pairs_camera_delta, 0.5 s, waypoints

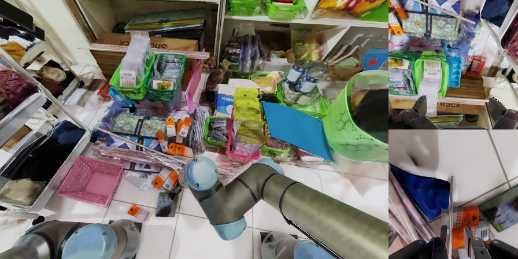R -40 202 647, -19 34 92, -65 66 -37, 26. L -409 -227 384, 6 -4 100, -100 -4 6, 87. Camera 750, -3 -51 -86

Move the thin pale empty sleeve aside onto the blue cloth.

R: position x=+5 y=+5 z=+16 rotation rx=+5.8 ry=-5.7 rz=+3.4 | L: position x=+0 y=+0 z=+0
